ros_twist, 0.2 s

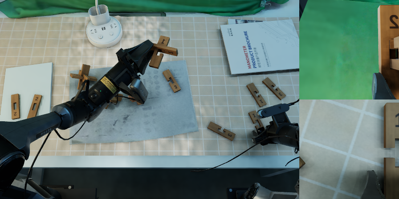R 226 -366 13, 36 13 -93, 34 -94 0, 44. L 365 8 270, 70 -69 16, 4 -18 -98, 25. Camera -21 -4 855, 38 1 -92, 2 -100 0

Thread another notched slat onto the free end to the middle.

right_twist: {linear: {x: 0.000, y: 0.000, z: 0.000}, angular: {x: -0.03, y: 0.00, z: 0.01}}
right_gripper: {position: 0.000}
left_twist: {linear: {x: 0.000, y: 0.000, z: 0.000}, angular: {x: 0.00, y: 0.00, z: 0.00}}
left_gripper: {position: 0.000}
